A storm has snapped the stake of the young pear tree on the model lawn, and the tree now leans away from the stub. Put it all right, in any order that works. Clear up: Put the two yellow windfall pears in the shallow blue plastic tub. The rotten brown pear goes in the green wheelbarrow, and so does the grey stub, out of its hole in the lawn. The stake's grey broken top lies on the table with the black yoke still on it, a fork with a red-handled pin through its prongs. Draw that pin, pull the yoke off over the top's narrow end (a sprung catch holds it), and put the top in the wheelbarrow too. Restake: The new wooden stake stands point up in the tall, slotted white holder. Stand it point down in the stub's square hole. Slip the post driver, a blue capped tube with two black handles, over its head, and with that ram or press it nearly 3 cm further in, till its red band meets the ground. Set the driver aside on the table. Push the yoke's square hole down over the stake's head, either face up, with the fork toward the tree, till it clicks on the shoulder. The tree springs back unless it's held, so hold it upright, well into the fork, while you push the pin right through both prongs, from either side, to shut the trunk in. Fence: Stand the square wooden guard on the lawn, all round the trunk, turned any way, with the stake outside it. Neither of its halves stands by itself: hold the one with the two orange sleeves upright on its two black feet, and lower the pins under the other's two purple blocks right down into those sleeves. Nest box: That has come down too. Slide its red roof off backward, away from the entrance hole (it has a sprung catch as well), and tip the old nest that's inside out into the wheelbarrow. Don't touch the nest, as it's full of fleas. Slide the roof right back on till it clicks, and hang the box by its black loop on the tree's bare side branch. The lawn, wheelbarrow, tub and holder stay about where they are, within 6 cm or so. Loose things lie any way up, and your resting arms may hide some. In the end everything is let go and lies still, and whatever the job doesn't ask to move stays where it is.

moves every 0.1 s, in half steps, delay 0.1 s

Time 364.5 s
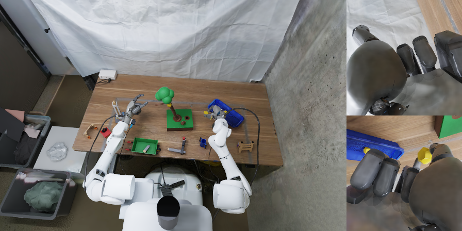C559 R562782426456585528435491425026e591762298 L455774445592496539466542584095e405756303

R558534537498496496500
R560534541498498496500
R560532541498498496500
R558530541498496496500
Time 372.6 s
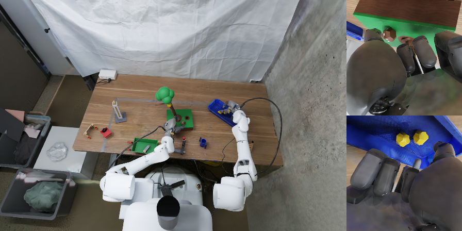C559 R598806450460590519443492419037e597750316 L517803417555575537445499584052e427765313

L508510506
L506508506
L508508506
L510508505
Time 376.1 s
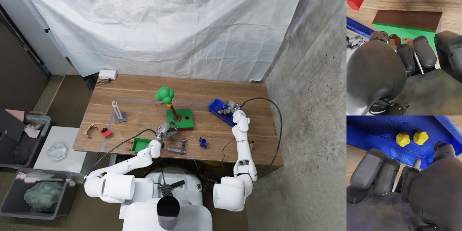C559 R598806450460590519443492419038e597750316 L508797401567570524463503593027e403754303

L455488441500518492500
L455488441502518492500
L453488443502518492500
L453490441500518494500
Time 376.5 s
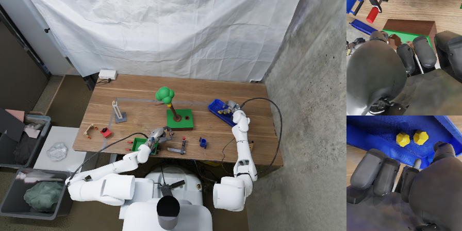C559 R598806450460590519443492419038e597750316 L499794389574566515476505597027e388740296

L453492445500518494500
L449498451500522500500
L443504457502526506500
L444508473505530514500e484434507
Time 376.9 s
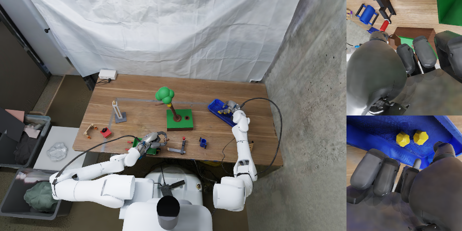C559 R598806450460590519443492419038e597750316 L490792378577563503491506599027e379723295

L447514487505532518500e492454508
L448512497507532520500
L446510499507532520500
L448508501507530520500
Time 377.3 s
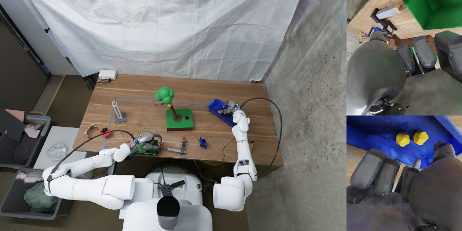C559 R598806450460590519443492419038e597750316 L481795373568572488515503599027e377713296

L448508503509530520500
L450508501509532518500
L450504503507530518500
L452504505507530518500
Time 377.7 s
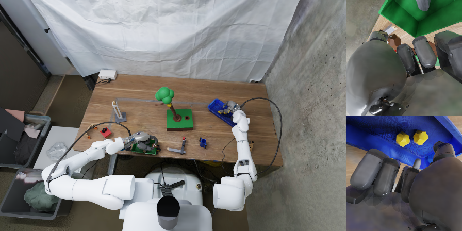C559 R598806450460590519443492419038e597750316 L471798371553581476537503593027e377713297

L454504503509530518500e508548496
L458508504509526516500e512560495
L462508508507524514500
L478516509504514508500
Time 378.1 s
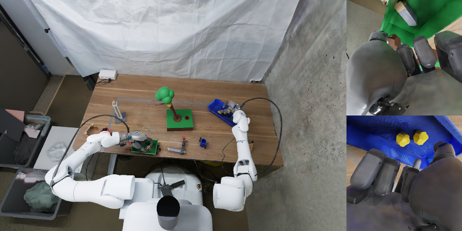C559 R598806450460590519443492419038e597750316 L462801369536588470556505583027e379720297

L493520512504504502500
L498524504e516546495
L500520502500502498500e516544493
L502514506
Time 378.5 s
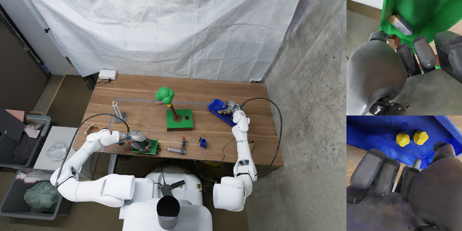C559 R598806450460590519443492419038e597750316 L460805369532590470560506580027e381727298

L500512506
L502512502
L502514500
L502514502
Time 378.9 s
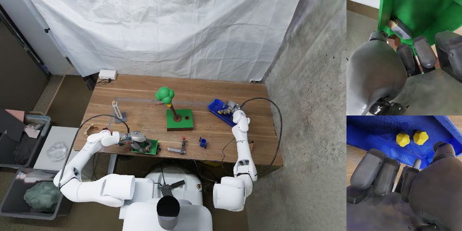C559 R598806450460590519443492419038e597750316 L459808370532590470560505580027e383731298

L502508502
hold
hold
hold
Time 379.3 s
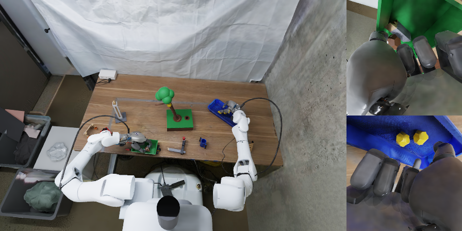C559 R598806450460590519443492419038e597750316 L460809370532590470560505580027e383732298

R505482490496492494495 L502500500500500500518
R513464477491484490495 L502500500500500500518
R528452466491480484500 L498488504500500500510
R535456454491478482500 L492476508
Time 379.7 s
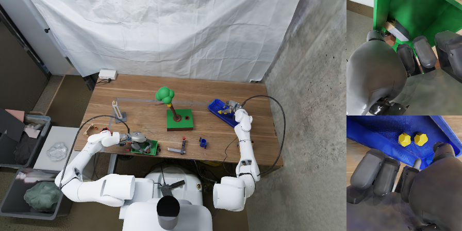C559 R599803447463592512448490415036e601748315 L460809370533590470560505580038e383732298

R530470460493482486500 L490478509
R533484454493484486500 L485476511502498502495
R537492444491482486500 L481470511502498500495
R542494437491482486500 L477468513502496500500e495492488
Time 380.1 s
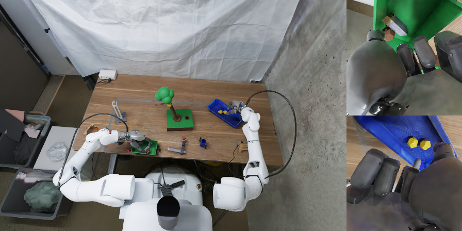C559 R605797439471596503459490409036e608743311 L458805372533590470560505580038e382729298

R544494435491484486500 L459480512504490500500e492492472
R542494433489482487500 L443488511508482498500
R542496435489482487500 L432494508508478498500
R544494437491482484500 L426500504506478498500
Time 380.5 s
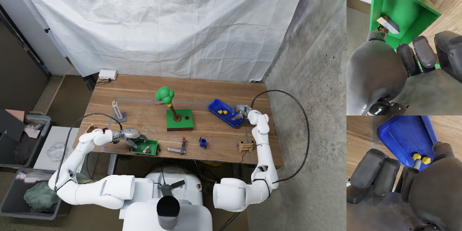C559 R613795426479598494470488405036e615738304 L450800375537590477553500585036e381727293

R544494435491482484500 L422504502506476498500e501512442
R542494433489482487500 L420504505508474498500e506524438
R544494433489482487500 L422498508508472496500
R544494435489482487500 L418494511510474497500
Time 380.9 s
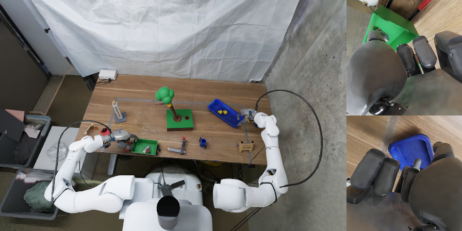C559 R621793414490598486482484403036e621732298 L436801376542590488538494592036e380727283

R544496435489484487500 L420498509510474497500
R544496435489484487500 L422498508508474496500
R544496433489482485500 L420498509508474496500
R544498433489482485500 L420500509510474497500
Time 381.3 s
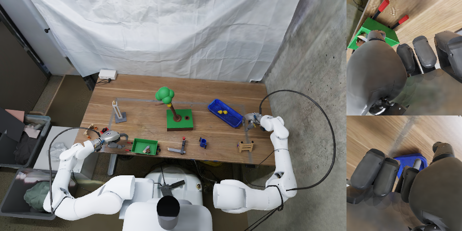C559 R628791402501598479492479403036e625725293 L421800378545589502521488597036e382729275

R539508442489482487500 L420500509510474495500
R533516448489482487500 L422498508508474496500
R529520452491482486500e498508492 L422498510508474498500
R522524463491484488500e494522496 L422498510510474497500
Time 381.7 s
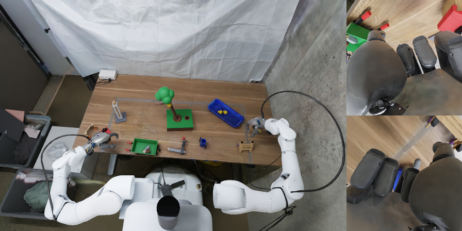C559 R636792391515595473503473404036e627720290 L406800379546587515504481598036e384732269

R513528475494488492500 L420498509510472495500
R507526484494488492500 L422500508508474496500
R503516490496494496500 L426500510510470501500
R500506496e494518502 L429498512510464505500
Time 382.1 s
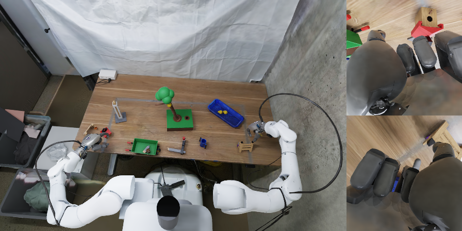C559 R639797386523593470509468406036e626723290 L391801381544585529485475596036e387735265

Re492520502 L442494509510462507500
R496502502 L451492511511464509500
L457490511511464509500
L457490511511464509500
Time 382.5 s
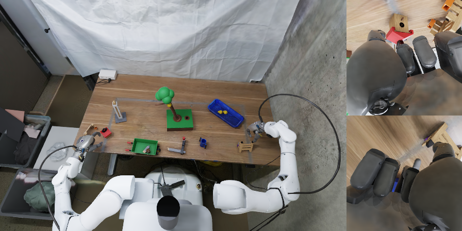C559 R639797386523593470510467406036e626725290 L379801383529585544463467587036e394739254

L459492510511464509500
L459492510511462509500
Re494514502 L461494512511462509500
Re494514502 L465492514511464509500
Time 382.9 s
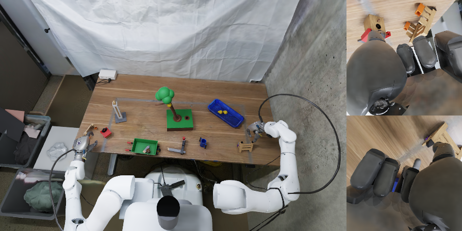C559 R639797386523592470509467406036e625725290 L369801385509583555444458572036e403745247

R496498504 L465492516511464509500
R500498502 L465492516510466507500
L481494513508480504500
L485494511506484504500
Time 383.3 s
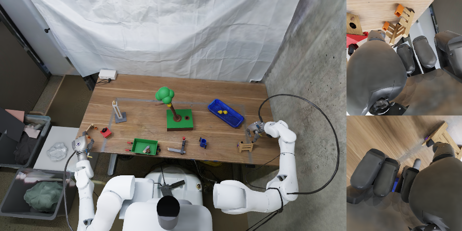C559 R639797386523593470509467406036e625726291 L362800387490580560433450555036e413752247

L478496507504480506500
L480496507506480504500
L486496509506486502500
L490496507502492502500
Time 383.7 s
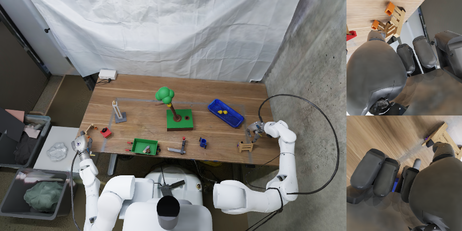C559 R639797386523593470509467406036e625727291 L358800388480577560428446544036e417756250

L490498505502492502500
L486498503502488504500
L486500505504488504500
L488500507504488502500
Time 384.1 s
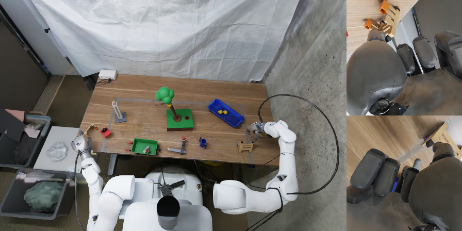C559 R639797386523593470509467406036e625727291 L355800388474576560427444539036e420759252

L492500504502492500500
hold
hold
hold
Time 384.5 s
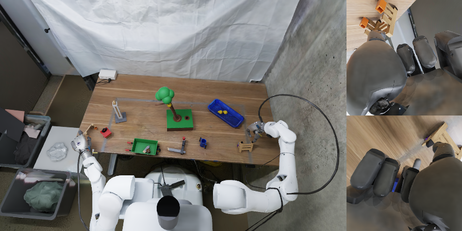C559 R639797386523593470509467406036e625727291 L354800389471575560425443535036e421760254

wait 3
R502510496 L496508508
R505522490 L493516518500500502500
R505530486 L491522525500500504500
R503530486 L495520524
R501524488 L497518520
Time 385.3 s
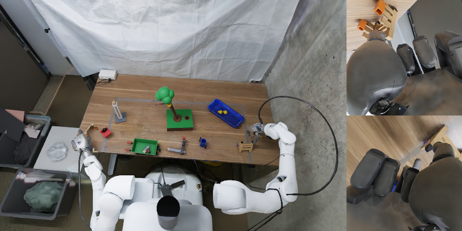C559 R640801385523593470509468406036e625727290 L352802392469574560426442534036e421762258

R501518490 L497512516500500502500
R502516492 L497510514
R502516492 L497510512
R502516492498502502500 L497510512500498502500
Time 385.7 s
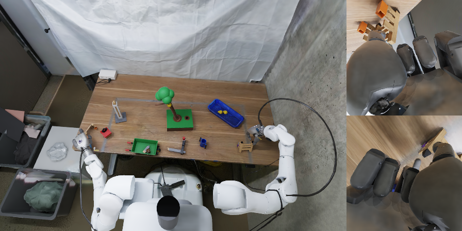C559 R640804383523593470509467406036e624728289 L352805395469574560426441534036e421763261

R502516492 L497510512
R500512494 L499508510
R498506498 L498506504
R498504498
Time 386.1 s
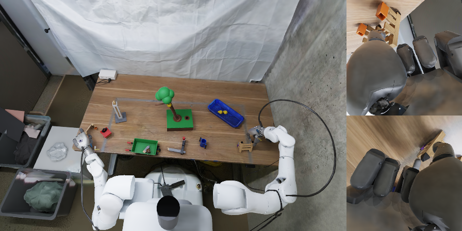C559 R641806382522593470509467406036e624729288 L351807397468573560426441533036e421764264

R498504498500500500465 L500500502500500500465
R498504498500500500465 L500500502500502500465
R498502498500500500492 L500500500500502502494
R498502500500500500492 L500502498500500502494
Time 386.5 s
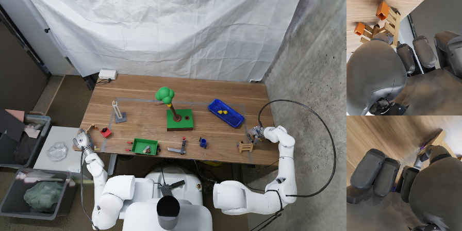C559 R641806382522593470509467406011e624729288 L351806397468573560427441533009e420764264

R498502500500500500492 L500502498500500500494
hold
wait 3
R500486498 L500486500
R500472498 L500470500
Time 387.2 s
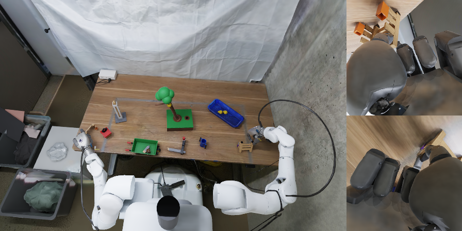C559 R640806382522593470509467406011e624729288 L351806397468573560427441533009e420764264

R502450502 L500450500
R504436506 L500434502
R492434506509502510492 L520430507502512502494
R480436507513502519492 L539430514502524502494
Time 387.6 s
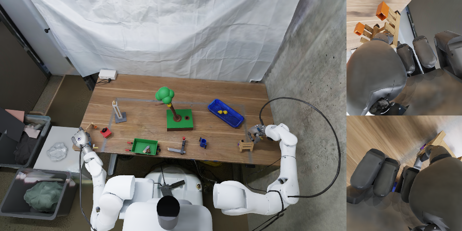C559 R639798382520593470509468406011e625727287 L353798397469574560427441535009e419762261

R472448504513504523492 L549440513500530502494
R466454504515504523492 L551444513500530502494
R470468504513504521492 L541456512500524502494
R456474505513504521492 L541458512500524502494
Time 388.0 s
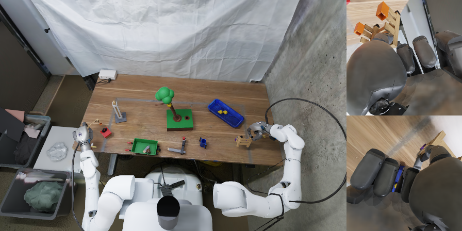C559 R632788383504598479512478403011e625727283 L363788400482574565435442548009e413757255

R442476507513504523492 L547458513500526500494
R438478508513502521492 L543456514500526500494
R438482508513502521492 L541458512500524502494
R432482508513504523492 L541458512500524502494
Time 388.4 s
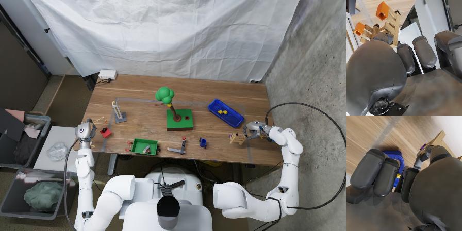C559 R621784385489599487512489401011e623732278 L372781403494574567444443559009e407752254

R430482508513504523492 L545456513500526500494
R458488504509502514492 L525470509500516502494
R456488507509502514492 L523474509500516502494
R442482509511504519492 L537472512500520500494
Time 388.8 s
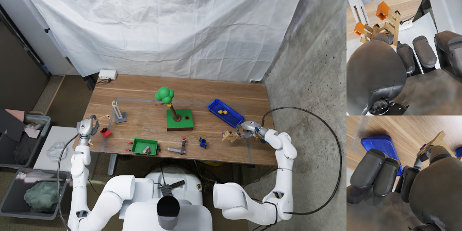C559 R610782386476597495511497401011e620738274 L379774405504575566453443567009e402748254

R426480508513502523492 L545462515502524502494
R458488504509502514492 L525474509502516502494
R458488506509502514492 L529492508500514500494
R444482509511504519492 L545504509500516500494
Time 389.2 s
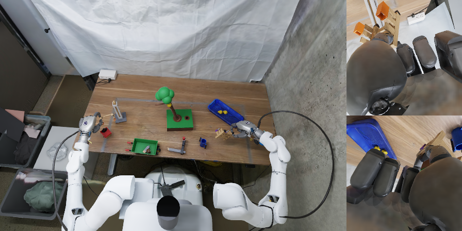C559 R599780387465594502509505401011e616743270 L387770406513575565463443573009e397745257

R428482508513502523492 L563506512500520500494
R454490503507500514492 L541502510500514500494
R454490505507502514492 L541510510500512500494
R442484509511504519492 L555520511502516500494
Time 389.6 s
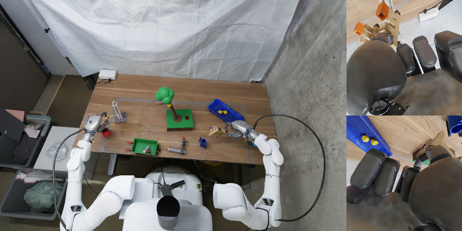C559 R588777389454588508507513401011e611748268 L396772408520575563471443577009e395745260

R424486508513502523492 L571528510500520498494
R452494503507502514492 L545518507500512498494
R454490505509502514492 L543516510500512500494
R442484509511502519492 L557522511500516500494
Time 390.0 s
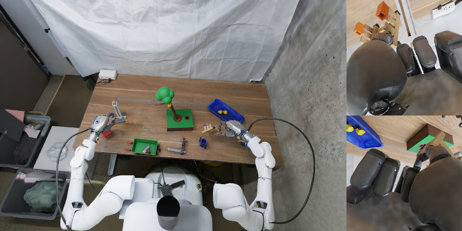C559 R577775390444581515503520402011e606754265 L406776409527575560478444580009e394745263

R426484508511502523492 L571528512500520500494
R452492505507502514492 L545516507502512500494
R452490505509502514492 L545516509502512498494
R442486507511502519492 L557522511500516498494
